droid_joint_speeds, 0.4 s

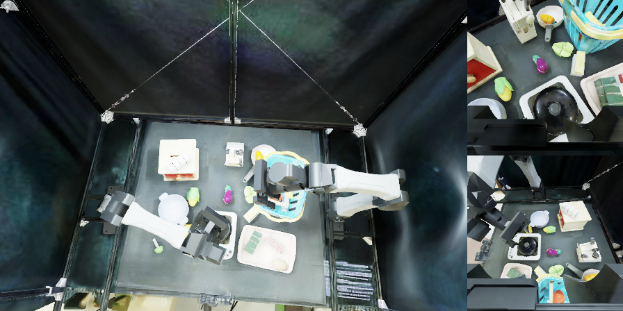R joints 0 76 85 -52 -1 1, 18 -121 276, 3 73 -69, 100 -6 -2, 74. L joints -26 122 102 -68 -39 -77, -85 53 87, 57 -26 -78, -53 -84 -11, 71. Camera -228 -36 1220, 37 0 -93, 2 -100 1

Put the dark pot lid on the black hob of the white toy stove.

[0.00, 0.00, 0.00, 0.00, 0.00, 0.00, 0.00, -0.05, -0.17, 0.09, -0.30, -0.01, -0.07, 0.00]
